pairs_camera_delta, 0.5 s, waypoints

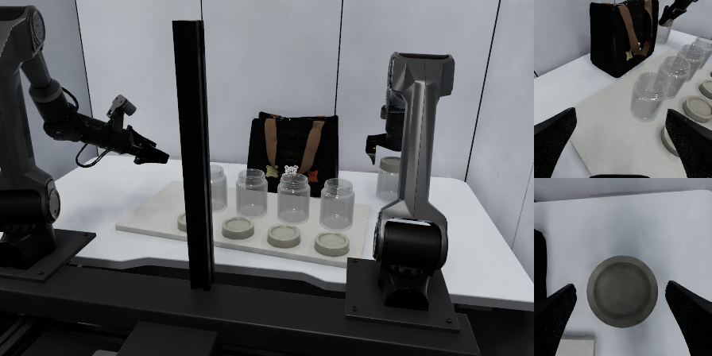R 329 -45 1129, 11 60 79, 97 10 -21, 96. L -261 -63 1026, 78 25 57, 49 31 -81, 99. Camera 487, 1 -93 -38

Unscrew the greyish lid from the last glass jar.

R: position x=+1 y=+5 z=+10 rotation rx=+0.2 ry=-0.2 rz=-0.5 grip=-36 | L: position x=+0 y=+1 z=+0 rotation rx=+0.0 ry=+0.2 rz=+0.2 grip=+1
